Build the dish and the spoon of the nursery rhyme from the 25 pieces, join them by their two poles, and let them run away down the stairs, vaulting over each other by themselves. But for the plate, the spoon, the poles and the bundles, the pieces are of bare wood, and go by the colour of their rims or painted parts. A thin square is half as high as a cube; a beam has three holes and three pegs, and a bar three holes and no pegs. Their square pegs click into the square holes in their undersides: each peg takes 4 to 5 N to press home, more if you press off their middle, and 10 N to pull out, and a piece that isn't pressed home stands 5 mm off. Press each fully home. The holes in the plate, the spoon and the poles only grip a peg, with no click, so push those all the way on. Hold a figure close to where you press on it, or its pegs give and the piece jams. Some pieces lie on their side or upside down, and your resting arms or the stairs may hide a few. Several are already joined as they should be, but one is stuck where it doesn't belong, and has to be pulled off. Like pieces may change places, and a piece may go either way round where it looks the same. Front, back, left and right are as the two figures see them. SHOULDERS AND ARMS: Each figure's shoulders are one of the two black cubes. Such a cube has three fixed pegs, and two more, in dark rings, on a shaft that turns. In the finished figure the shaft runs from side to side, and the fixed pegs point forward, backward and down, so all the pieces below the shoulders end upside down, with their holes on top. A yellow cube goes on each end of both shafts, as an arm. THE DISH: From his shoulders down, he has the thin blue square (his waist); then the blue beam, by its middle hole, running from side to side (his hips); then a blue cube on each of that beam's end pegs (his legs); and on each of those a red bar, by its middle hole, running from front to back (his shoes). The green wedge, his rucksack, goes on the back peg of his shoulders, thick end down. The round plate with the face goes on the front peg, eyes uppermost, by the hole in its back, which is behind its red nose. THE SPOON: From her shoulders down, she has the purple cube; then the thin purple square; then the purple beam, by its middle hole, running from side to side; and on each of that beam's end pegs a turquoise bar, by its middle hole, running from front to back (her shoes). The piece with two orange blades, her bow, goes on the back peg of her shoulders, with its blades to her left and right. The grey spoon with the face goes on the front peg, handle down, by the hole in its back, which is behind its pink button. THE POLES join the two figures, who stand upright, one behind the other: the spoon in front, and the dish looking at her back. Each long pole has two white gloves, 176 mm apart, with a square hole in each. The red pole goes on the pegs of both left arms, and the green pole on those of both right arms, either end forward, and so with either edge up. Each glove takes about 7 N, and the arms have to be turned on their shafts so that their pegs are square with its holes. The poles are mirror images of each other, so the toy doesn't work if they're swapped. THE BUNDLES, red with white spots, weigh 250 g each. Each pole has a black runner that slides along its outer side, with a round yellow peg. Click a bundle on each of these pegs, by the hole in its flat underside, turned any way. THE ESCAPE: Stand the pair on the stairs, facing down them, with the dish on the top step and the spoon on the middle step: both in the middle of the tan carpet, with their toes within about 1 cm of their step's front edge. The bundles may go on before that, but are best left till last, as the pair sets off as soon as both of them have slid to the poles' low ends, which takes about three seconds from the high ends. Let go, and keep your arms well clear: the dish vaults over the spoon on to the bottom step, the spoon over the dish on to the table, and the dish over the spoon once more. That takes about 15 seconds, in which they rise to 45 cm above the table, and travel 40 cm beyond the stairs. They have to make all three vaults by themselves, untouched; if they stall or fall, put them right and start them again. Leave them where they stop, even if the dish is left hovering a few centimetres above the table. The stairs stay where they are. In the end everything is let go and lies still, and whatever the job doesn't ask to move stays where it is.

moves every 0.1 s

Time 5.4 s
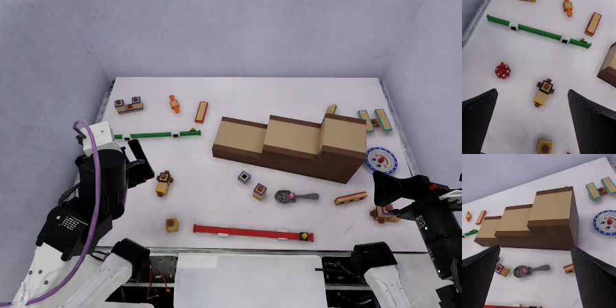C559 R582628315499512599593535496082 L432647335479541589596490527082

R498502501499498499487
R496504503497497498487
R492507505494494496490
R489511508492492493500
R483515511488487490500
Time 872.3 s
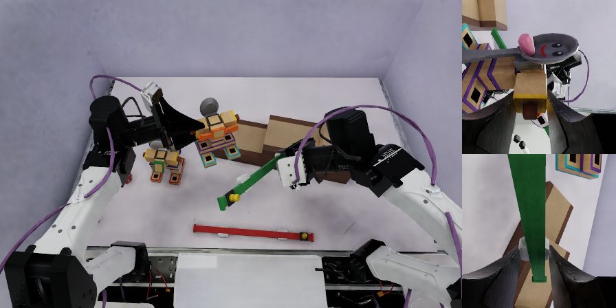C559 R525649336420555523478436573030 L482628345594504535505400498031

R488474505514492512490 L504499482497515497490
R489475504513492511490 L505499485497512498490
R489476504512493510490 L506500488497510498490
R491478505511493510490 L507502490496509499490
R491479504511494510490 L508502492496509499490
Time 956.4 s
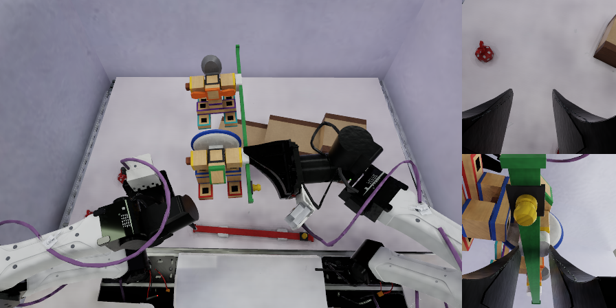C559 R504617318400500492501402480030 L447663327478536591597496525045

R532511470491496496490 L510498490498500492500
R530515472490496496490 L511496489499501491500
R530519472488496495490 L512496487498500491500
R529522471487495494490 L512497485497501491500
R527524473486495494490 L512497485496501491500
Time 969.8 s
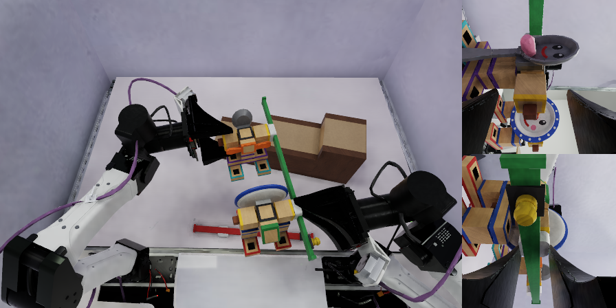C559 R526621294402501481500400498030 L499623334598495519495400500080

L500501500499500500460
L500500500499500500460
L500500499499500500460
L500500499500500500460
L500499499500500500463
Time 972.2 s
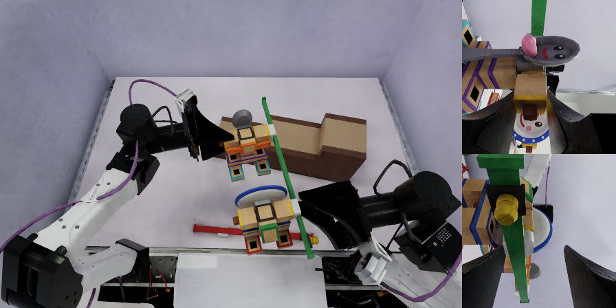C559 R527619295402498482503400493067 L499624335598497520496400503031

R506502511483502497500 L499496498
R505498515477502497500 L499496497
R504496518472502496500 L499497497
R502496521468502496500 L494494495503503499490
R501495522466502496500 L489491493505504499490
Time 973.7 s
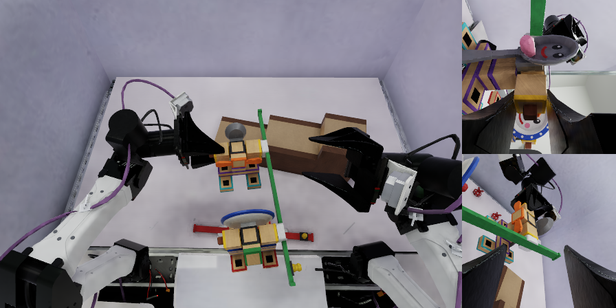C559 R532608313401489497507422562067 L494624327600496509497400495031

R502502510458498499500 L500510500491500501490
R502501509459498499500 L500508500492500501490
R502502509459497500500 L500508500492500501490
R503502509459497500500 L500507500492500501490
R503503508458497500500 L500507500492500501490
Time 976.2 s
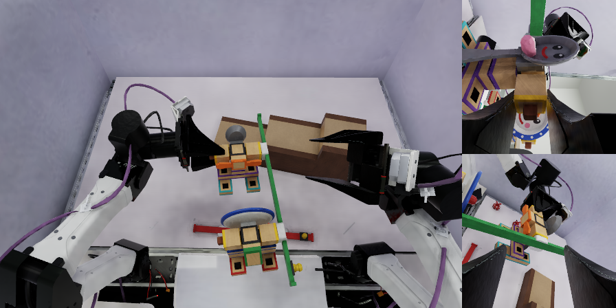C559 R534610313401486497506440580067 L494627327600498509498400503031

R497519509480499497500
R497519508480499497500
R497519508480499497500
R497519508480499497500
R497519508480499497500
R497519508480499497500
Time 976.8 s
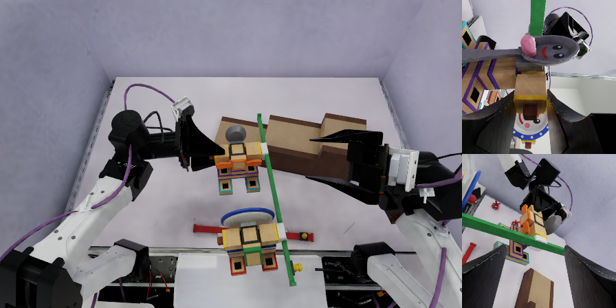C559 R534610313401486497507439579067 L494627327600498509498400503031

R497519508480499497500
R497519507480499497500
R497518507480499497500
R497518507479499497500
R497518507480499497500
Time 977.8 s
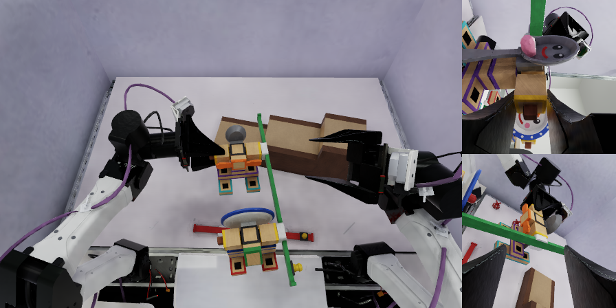C559 R534610314401486497506440580067 L494627327600498509498400503031

R496520505487499497500
R496522503495499497500
R495524501502500496500
R495526501506500496500
R496527501507500495500
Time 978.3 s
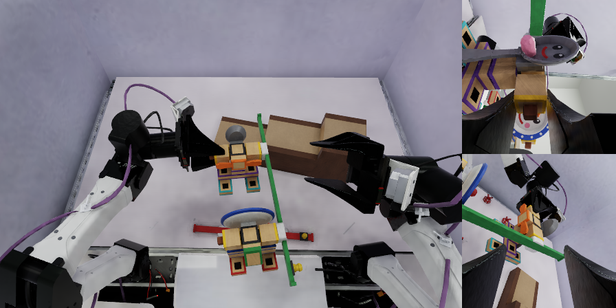C559 R533611311401487496507425566067 L494627327600498509498400503031

R496530503506501495500
R496531504505500495500
R496532503505500495500
R497533503506500495500
R497533502506500495500
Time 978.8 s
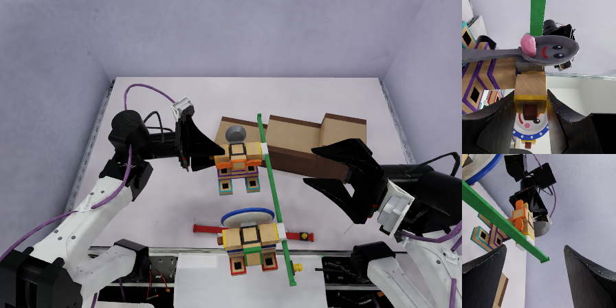C559 R533613309401491495506409540067 L494627327600498509498400503031

R498533500506500495500
R498534500505500495500
R498535500504500495500
R497537499504499495500
R497537498504499495500
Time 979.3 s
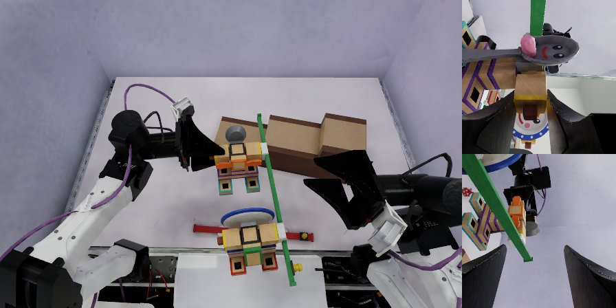C559 R534615307400494495506401511067 L494627327600498509498400503031

R496538497504499495500
R495538496503499495500
R493538495502499495500
R494536500497501495500
R492534503492502495500
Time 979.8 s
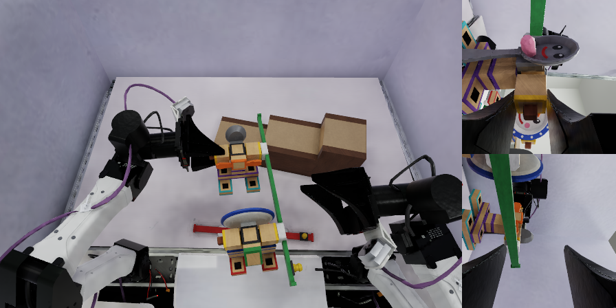C559 R532618303400496491505401487067 L494627327600498509498400503031

R491532506488503494500
R489531506486502494500
R490530506486502494500
R490528507485503494500
R490528508484503493500
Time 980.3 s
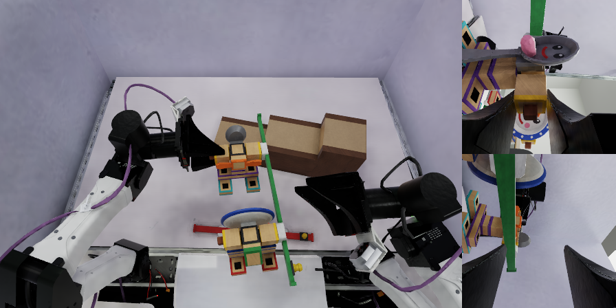C559 R529618301401495491507402482067 L494627327600498509498400503031

R491529508483503493500
R494530509483503492500
R495530510483502492500
R496530509483502491500
R496530508483501492500
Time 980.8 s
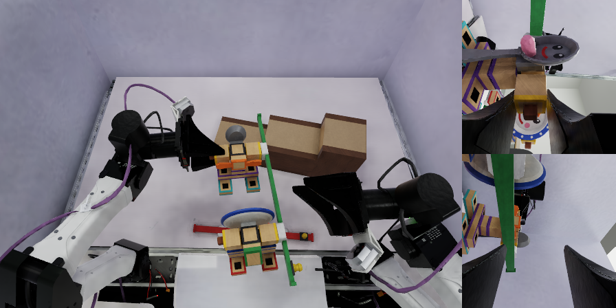C559 R529618302400494493507402482067 L494627327600498509498400503031

R496530508483501492500
R496529507483500492500
R496529507483500492500
R496529506483500492500
R496529506483500492500
R496529506483500492500
R496529506483500492500
R496529506483500492500
R496528506483500492500
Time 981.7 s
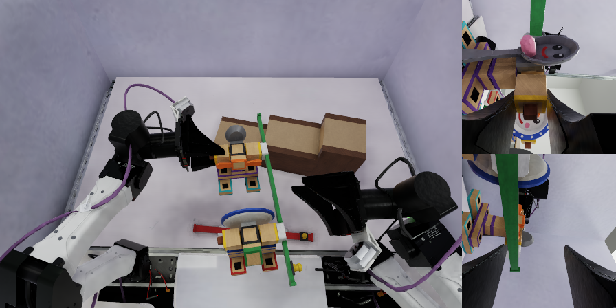C559 R528620303400496493505401485067 L494627327600498509498400503031

R497525505485500493500
R498519502489500495500
R499514500492500496500
R500512499493499497500
R500510499493499497500
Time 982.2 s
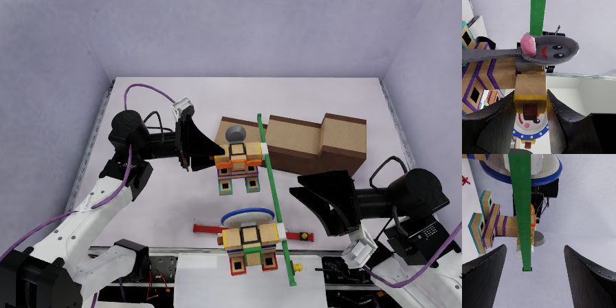C559 R528623304400498494503400491067 L494627327600498509498400503031

R500510499493499497500
R500509498494499497500
R500509498494499497500
R500509499494499497500
R500509499494499497500
R500509499494499497500
R500509499494499497500
R500509499494499497500
R500508498495499498500
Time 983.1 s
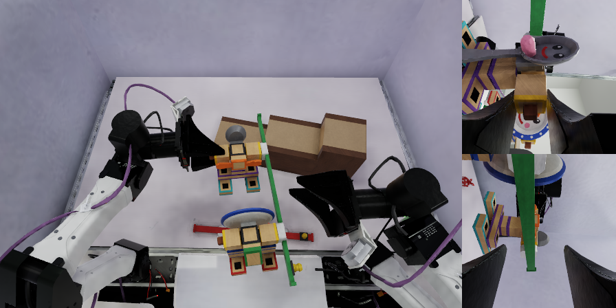C559 R528625304400499494502400494067 L494627327600498509498400503031

R500506498496499498500
R500503498
R500502499
hold
hold
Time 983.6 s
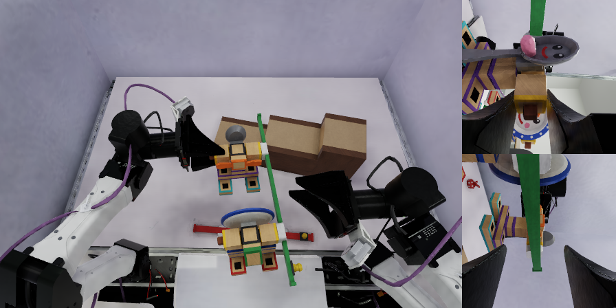C559 R528626304400500494500400498067 L494627327600498509498400503031

hold
hold
R501499499
hold
hold
R500499498
R500499498
R500499498
R500499499
hold
hold
hold
R500498499
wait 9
R495500503502498501500
R490502506503497502500
R490501506503497502500
R491501503503498502500
R495501501503499502500
R496501499503500502500
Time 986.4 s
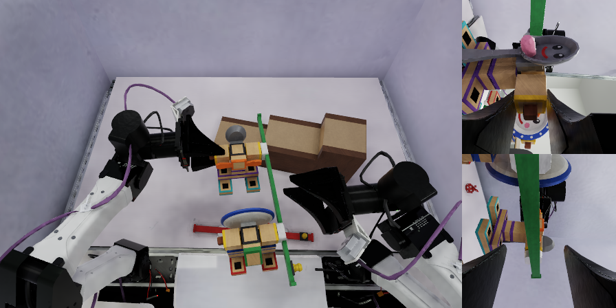C559 R525626305401499490501400496067 L494627327600498509498400503031

R491503500
R486504500
R487505502
R488505506501504501500
R489503507502505501500
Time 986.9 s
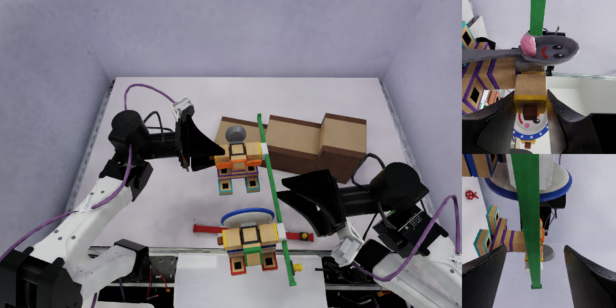C559 R521626304401500487501400497067 L494627327600498509498400503031

R489502505502504501500
R491502505502504501500
R492500506503504502500
R492498505504504503500
R493497504504503503500
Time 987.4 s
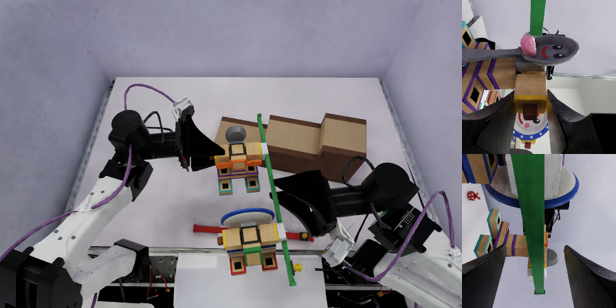C559 R517627304401500488500400498067 L494627327600498509498400503031

R493497504504503503500
R494497504504503502500
R496497503504503503500
R498496502504503503500
R500495503504503503500
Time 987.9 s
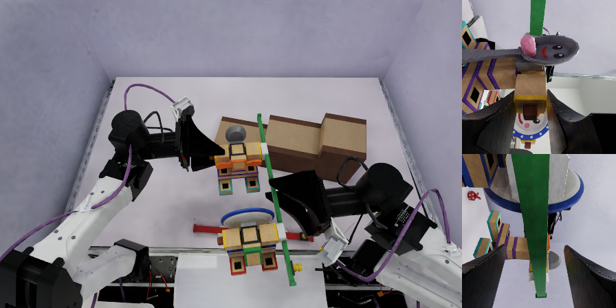C559 R515628304401501489499400499067 L494627327600498509498400503031

R500495502504502503500
R500495502504502503500
R500495502504502503500
R501495502504502503500
R500495501504501503500
R500495501504501503500
R500495501504501503500
R500495501504501503500
R501495501504501503500
R500496501504501503500
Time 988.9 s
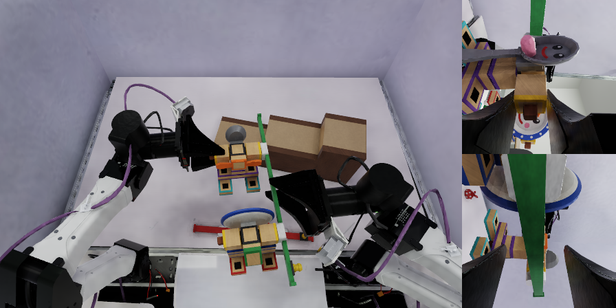C559 R515627304401500489500400497067 L494627327600498509498400503031

R500498501502501502500
hold
hold
R500502501
R500502501
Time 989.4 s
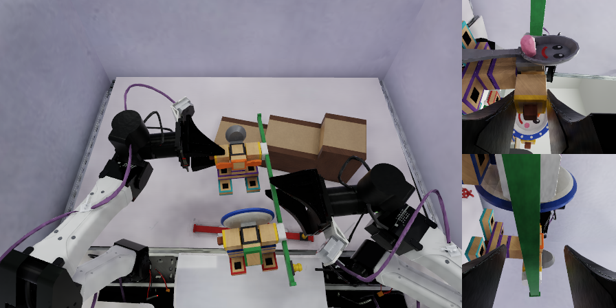C559 R515626304401499490502400495067 L494627327600498509498400503031

R500502501
R500503501
R501502500
R501502500
R501502500
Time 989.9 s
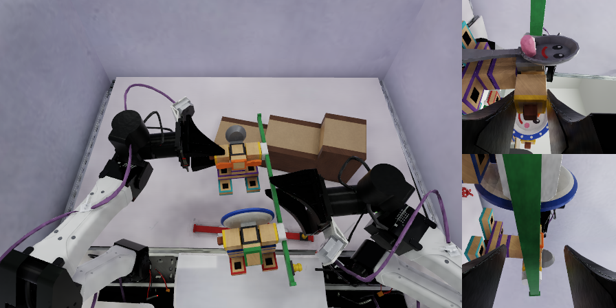C559 R515626305401498490502400495067 L494627327600498509498400503031

R500502500500500500460
R500502500500500500460
R501502500500501500460
R501502500500500500470
R501502500500500500474
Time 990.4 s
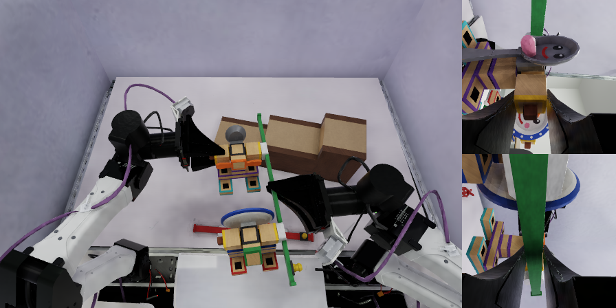C559 R515626305400499490502400495018 L494627327600498509498400503031

R501500500500500500482
R501501500500500500482
R501500499500500500482
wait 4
L500500500500500500528
L500500500500500500528
L500500500500500500526
R500495500
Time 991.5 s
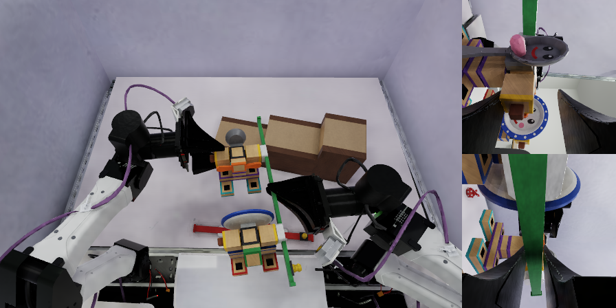C559 R515628305400500490500400497018 L494626327600498509498400505058

R500493500502500502490
R500493500502500502490
R500493500502500502490
R500493500502500502490
R500493499502500502490
R500493500502500502490 L497500498
R500493500502500502490 L494500496
R500493500502500502490 L488500492
R500493500502500502490 L483501487
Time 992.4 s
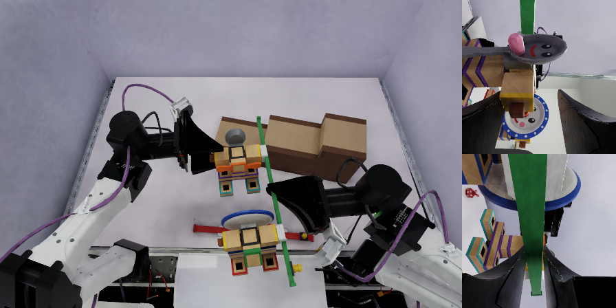C559 R515628305400500490500400497018 L493626326599498510498400502058

R500493500 L474497480501501500500
R500493500 L469494473502502500500
R500494500 L477481474507503501500
R501495501 L489470477510505503500
R501493500 L499471486508505503500
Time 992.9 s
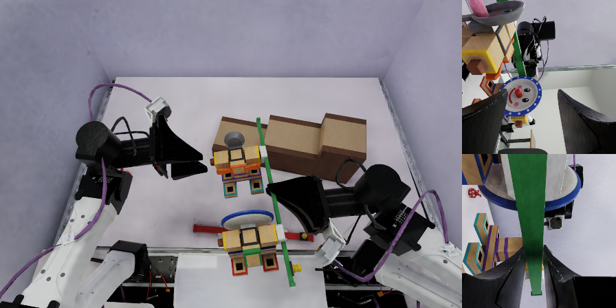C559 R515629305400501490499400498018 L484617319599495511497401488058

R501490500503500503490 L506467494510504504500
R501489500503500503490 L511470496510503505500
R501489500504500504490 L511479499506502505500
R500489499504500504490 L513480500508500505500
R500488499504500504490 L515485504507498507500
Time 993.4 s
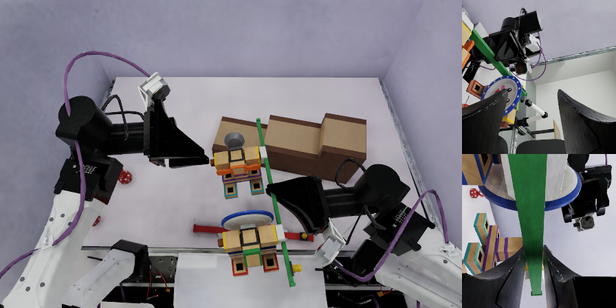C559 R515630305400502490498400499018 L488603314600496504498405469058

R503487500502501503490 L519485504509499509500
R506486499501502502490 L520485503511499511500
R513485498498504500490 L520499503509499514500
R518481497495506500490 L521510504507499517500
R528476494492509499490 L522525505506500521500
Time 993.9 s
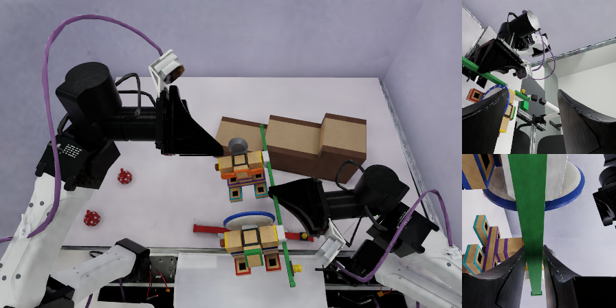C559 R518633305400507494493401507018 L496594311600505501505413451058

R535470492491511499490 L522534505505501524500
R540471488489513498490 L519545504504503527500
R543477485487514497490 L517551504504504529500
R543482481486514497490 L513554502503506528500
R544487481485515497490 L510553500503507527500
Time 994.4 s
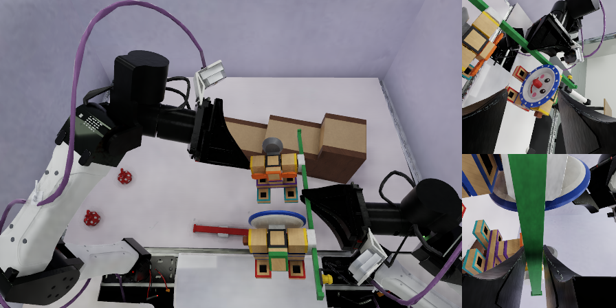C559 R532624299401509509493402521018 L505606311595532495523422442058

R535489484488513498490 L505544500502506522500
R534484484490514500490 L503539499503506520500
R533478483492514502490 L502536498503506518500
R534473480494515504490 L503534496503507518500
R532462476498515507490 L503536497503508518500
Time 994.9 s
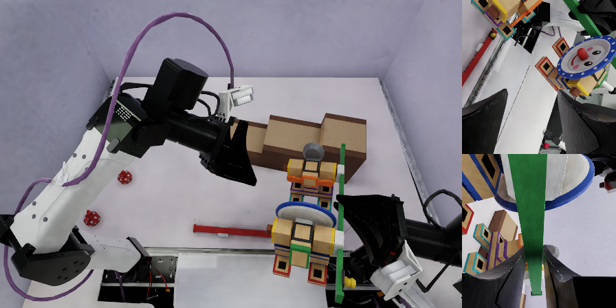C559 R547620295406512533500406535018 L507619310585552490534431436058

R525458468502509509490 L503537498503509518500
R519459466502504509490 L502536498503509518500
R517455472504507510490 L501536497503509518500
R515452477506510510490 L501536496503510517500
R514450481507511510490 L500535496503510517500
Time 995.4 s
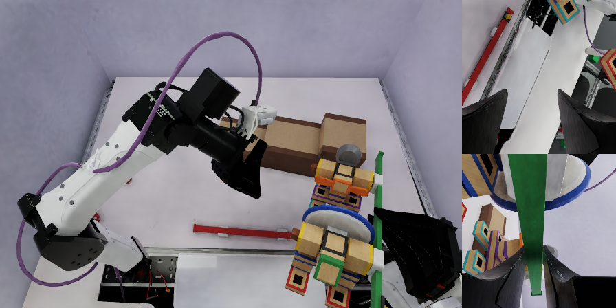C559 R555607285411503545513406532018 L510631308572567484538442428058

R510447487509512510490 L500536497504510517500
R506448492508511509490 L500535497504510517500
R503452499507510508490 L499532498504510515500
R501462504505507506490 L498525498502507512500
R500466507504505505490 L497521499502506511500
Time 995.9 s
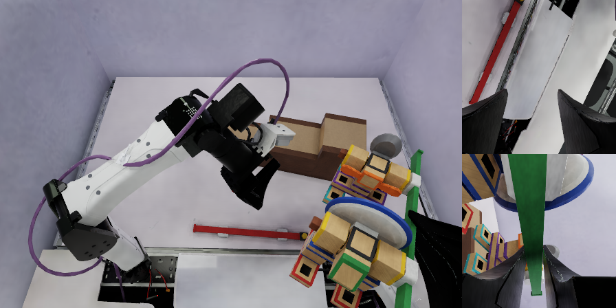C559 R557594280418492557525406523018 L511641307560578481537453420058

R500467508505505505490 L497519499502506510500
R500465509506507505490 L498519498501506510500
R501466510507507505490 L498518498500505509500
R501467509507506504490 L498515498500504508500
R501467508508504504490 L497512498500504507500
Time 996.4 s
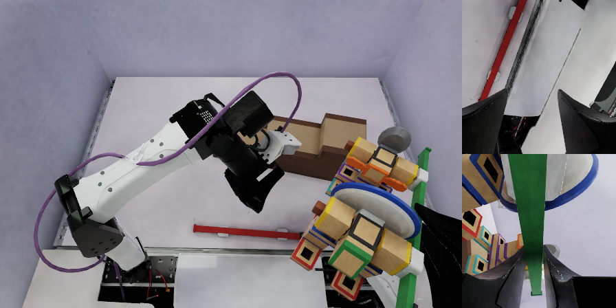C559 R558589281422490562530407522018 L512646307553582481535458416058

R501467507509505504490 L497512497499504507500
R502468508509505504490 L497513497499504507500
R502468508509506504490 L497514497499503507500
R502469507508504503490 L497511497499502506500
R502471507508503503490 L497509497498502506500
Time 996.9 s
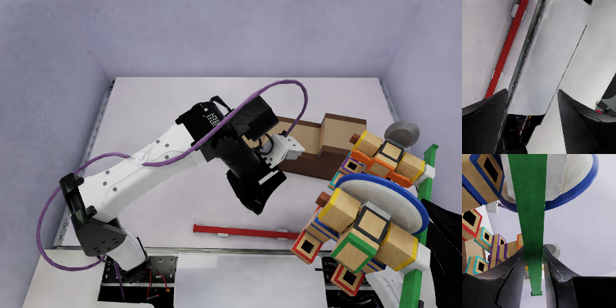C559 R558586281424487564533408520018 L512648307551584482533461414058

R502475507508503502490 L497509497497501506500
R502477507507503502490 L496508497497501505500
R502478507507503502490 L496507497497501505500
R502478507507502502490 L496506497497501504500
R502478507508502501490 L496506497497501504500
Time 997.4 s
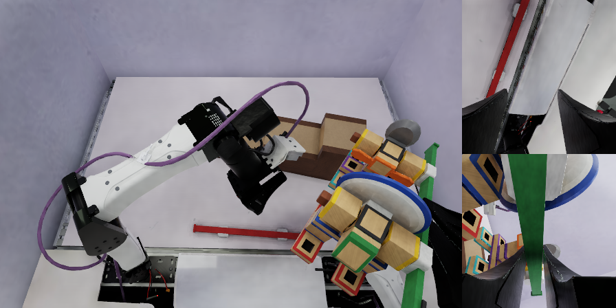C559 R558585281424487564533408520018 L512649307550585482533462414058

R502478507508503501490 L496506497497501504500
R502478507508503501490 L496506497497500504500
R502478507508503501490 L496505497497500504500
R502478507508503501490 L496506496497500505500
R502478507508503501490 L496506496497500505500
R502478507508503501490 L496505496496500504500
R502478507508503501490 L496505496496500504500
R500500500500500500490 L500500500500500500500
R500500500
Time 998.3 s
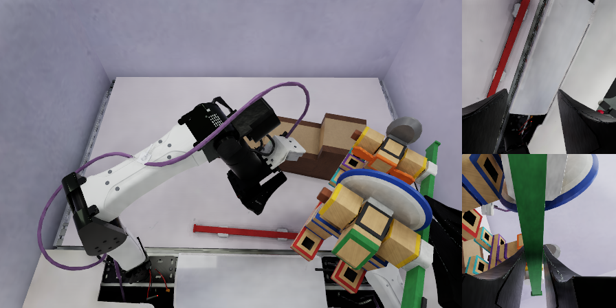C559 R558585282425486564533408519018 L512649308550585482533462413058

R500502498
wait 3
R500499498
hold
L497504498500501502500
L496507497501503504500
